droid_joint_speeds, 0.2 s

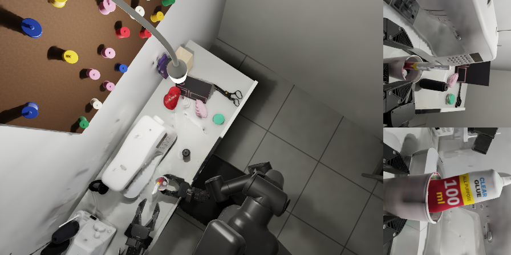R joints 17 -20 49 -111 0 -3 -34, 348 40 79, 94 33 -12, 33 -94 0, 64. L joints 26 59 13 -140 43 28 -41, 328 118 206, 29 -87 -40, -94 -33 5, 56. Camera 316 -211 1154, 6 -9 -99, -82 -57 0

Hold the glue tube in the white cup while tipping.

[-0.01, -0.01, 0.01, -0.01, -0.01, 0.01, -0.01, 0.79, 0.00, 0.00, 0.00, 0.00, 0.00, 0.00, 0.00, 0.49]
